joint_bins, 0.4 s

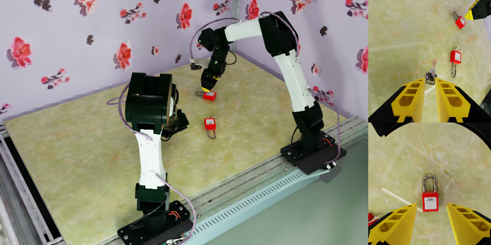R joints 9 124 97 -50 -6 -26, 460 -224 56, 20 13 -97, 57 -82 0, 56. L joints -40 87 39 0 8 -29, 275 51 71, 42 -52 -74, -32 -85 42, 17. Camera -653 644 900, 67 -45 -59, -56 -83 0

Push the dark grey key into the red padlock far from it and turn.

128 135 126 136 128 128 153 128 128 129 128 128 128 0
